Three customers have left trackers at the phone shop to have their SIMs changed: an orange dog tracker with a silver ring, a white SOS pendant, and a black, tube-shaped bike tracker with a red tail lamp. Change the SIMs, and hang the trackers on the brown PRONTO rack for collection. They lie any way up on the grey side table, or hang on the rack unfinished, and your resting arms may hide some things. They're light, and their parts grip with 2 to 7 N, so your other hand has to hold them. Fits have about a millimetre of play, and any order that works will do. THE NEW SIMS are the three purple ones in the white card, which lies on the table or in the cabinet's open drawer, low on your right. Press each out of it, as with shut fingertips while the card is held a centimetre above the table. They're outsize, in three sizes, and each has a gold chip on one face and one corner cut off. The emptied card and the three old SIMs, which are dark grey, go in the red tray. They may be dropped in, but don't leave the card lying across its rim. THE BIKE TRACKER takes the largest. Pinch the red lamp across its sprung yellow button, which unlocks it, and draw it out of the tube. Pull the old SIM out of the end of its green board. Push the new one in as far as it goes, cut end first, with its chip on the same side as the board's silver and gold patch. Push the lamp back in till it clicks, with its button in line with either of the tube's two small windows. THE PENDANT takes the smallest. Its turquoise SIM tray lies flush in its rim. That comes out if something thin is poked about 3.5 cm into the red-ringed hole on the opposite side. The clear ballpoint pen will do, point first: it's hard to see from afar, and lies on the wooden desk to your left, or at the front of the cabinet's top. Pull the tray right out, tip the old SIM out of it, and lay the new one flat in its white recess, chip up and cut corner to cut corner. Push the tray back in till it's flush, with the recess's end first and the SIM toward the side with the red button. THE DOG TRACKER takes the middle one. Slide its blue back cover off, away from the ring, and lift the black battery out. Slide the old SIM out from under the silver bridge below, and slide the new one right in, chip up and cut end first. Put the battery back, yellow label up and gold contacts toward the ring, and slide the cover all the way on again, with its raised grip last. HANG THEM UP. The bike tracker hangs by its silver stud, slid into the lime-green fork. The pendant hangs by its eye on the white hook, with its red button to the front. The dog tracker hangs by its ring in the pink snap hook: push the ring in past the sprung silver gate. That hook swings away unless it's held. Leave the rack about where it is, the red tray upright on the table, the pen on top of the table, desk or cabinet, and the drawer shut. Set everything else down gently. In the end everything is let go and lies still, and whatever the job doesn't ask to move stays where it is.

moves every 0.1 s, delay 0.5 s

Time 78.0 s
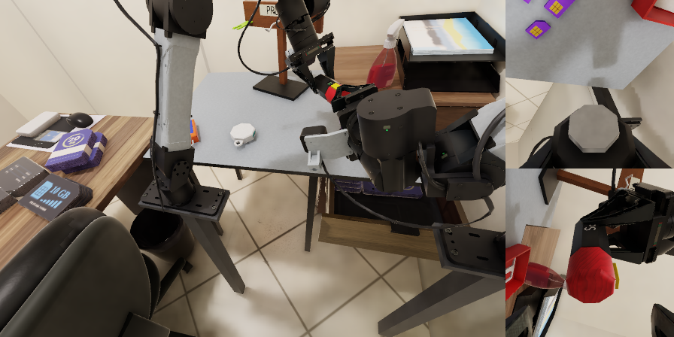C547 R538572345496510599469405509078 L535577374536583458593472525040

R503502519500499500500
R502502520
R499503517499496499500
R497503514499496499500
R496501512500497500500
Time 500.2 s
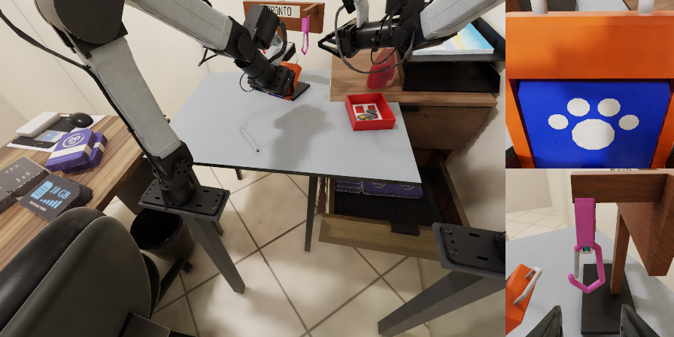C547 R542566417425520563564499577039 L512591404541575553577503436070

L502491502
L502491503
L502491503
L502491502
L503491502
L502493502
L501497501
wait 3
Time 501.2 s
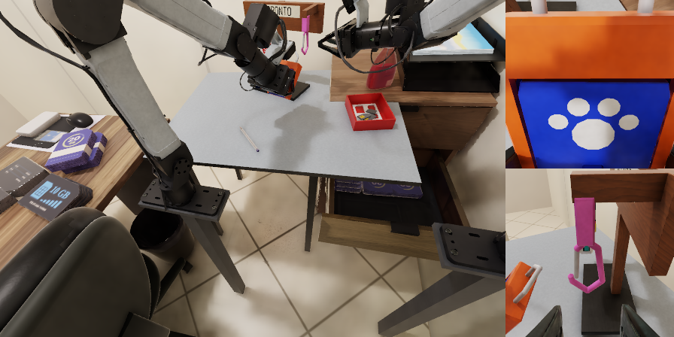C547 R542567417425520563564499577039 L512590404542574553577503436070

R495490503499500500500 L503499502
R491483505 L506498503
R491480506 L506499503
R493480506501501500500 L505503502
R495484506 L505507501497500502490
R496483506 L505508501497500502490
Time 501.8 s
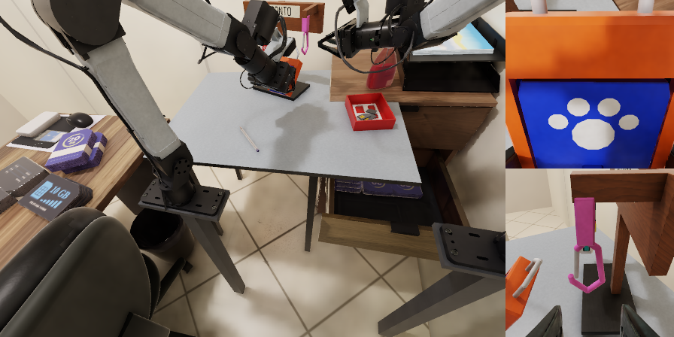C547 R542567417425521563564500577039 L513588405542573554577502436070

R496484505 L505509501497500502490
R497489504501502499500 L504511499497500502490
R497492504 L503512498497500502490
R496495505 L502513498497500502490
